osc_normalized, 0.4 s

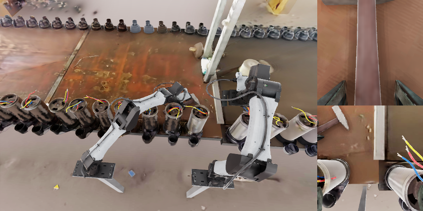R 278 -355 304, 47 0 -88, 1 -100 1, 98. L 435 -154 14, 28 -50 -82, -87 -49 0, 49. Camera -182 -42 903, 56 4 -82, 7 -100 0

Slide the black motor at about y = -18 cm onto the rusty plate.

[0.000, 0.000, 0.000, 0.000, 0.000, 0.000, -1.00, 0.018, 0.001, 0.370, -0.093, -0.092, 0.076, 0.00]
